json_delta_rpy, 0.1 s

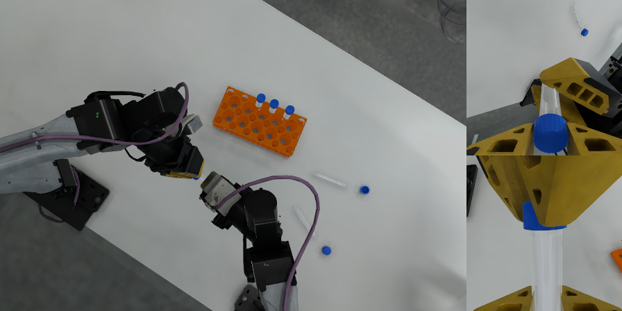R 191 -6 164, 10 84 -53, 99 -12 0, 13. L 194 37 207, -9 -73 -68, 47 -63 62, 20. Camera 211 -50 971, 8 5 -100, 55 -84 0

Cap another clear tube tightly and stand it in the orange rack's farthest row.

{"right": {"grip": 0.00}, "left": {"position": {"x": 0.3, "y": 2.1, "z": 1.2}, "rotation": {"roll": 0.7, "pitch": 2.9, "yaw": 2.5}, "grip": 0.08}}
